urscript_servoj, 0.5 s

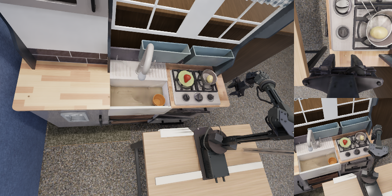R joints -29 1 22 1 65 60, 249 -133 115, 0 0 -100, 100 0 0, 35. Camera 0 499 700, 32 -26 -91, -9 -96 25
servoj([-0.5011, 0.0238, 0.3901, 0.0191, 1.1388, 1.0446])
rq_move(95)

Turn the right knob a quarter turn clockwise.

servoj([-0.5240, 0.0189, 0.3666, 0.0105, 1.1586, 1.0350])
